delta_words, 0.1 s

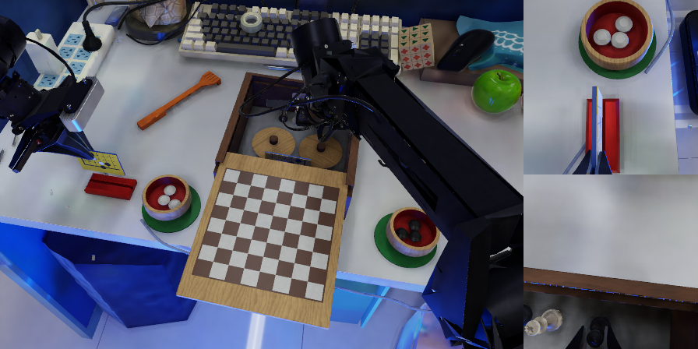R 97 535 504, 5 80 59, 100 0 -9, 10. L -258 512 403, 56 82 -10, -19 0 -98, 3. Camera 605, 0 82 58, 100 0 0

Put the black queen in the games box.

R left 2 away 2 tipaway 1 ccw 1 close 10 L close 3
